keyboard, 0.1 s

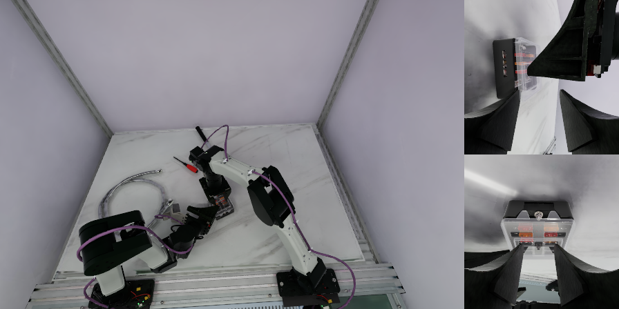R -62 787 386, 0 100 1, 89 0 45, 44. L -82 775 333, 33 23 92, 27 -95 14, 57. Camera 842, -1 78 62, 100 1 0

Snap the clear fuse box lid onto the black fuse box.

R> x1 L> a1 s1
